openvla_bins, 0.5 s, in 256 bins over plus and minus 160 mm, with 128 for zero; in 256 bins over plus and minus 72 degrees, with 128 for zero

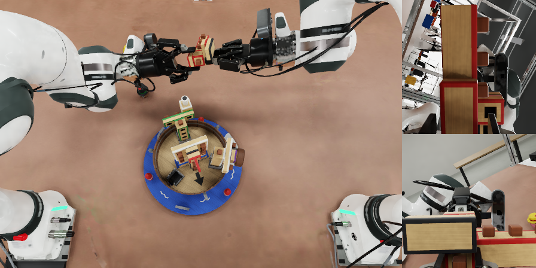R 26 -219 671, -96 1 27, 17 -73 66, 31. L -18 -218 681, 96 -4 -27, -22 -68 -70, 55. Camera 849, 0 -32 -95

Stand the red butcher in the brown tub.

128 128 128 128 128 128 0 128 128 128 128 128 128 149
